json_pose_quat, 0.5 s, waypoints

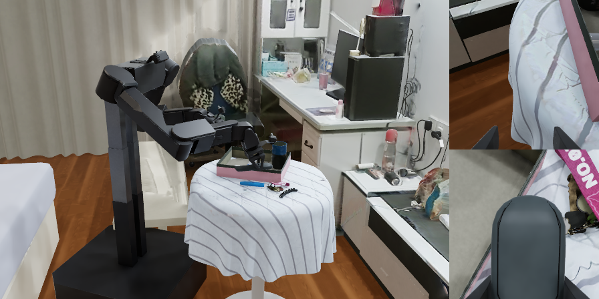R 533 3 85, 27 20 -94, 54 -84 -2, 42. L 274 342 92, 87 2 -50, 2 -100 -1, 36. Camera 993 -1662 788, -32 88 -34, 94 34 0
{"right": {"position": [0.533, 0.003, 0.085], "rotation": [0.057, -0.946, -0.277, -0.161], "gripper": 0.042}, "left": {"position": [0.274, 0.342, 0.092], "rotation": [0.007, -0.866, -0.007, -0.499], "gripper": 0.036}}

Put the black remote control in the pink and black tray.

{"right": {"position": [0.539, 0.112, 0.083], "rotation": [0.051, -0.945, -0.279, -0.163], "gripper": 0.000}, "left": {"position": [0.274, 0.342, 0.093], "rotation": [0.008, -0.866, -0.008, -0.500], "gripper": 0.035}}
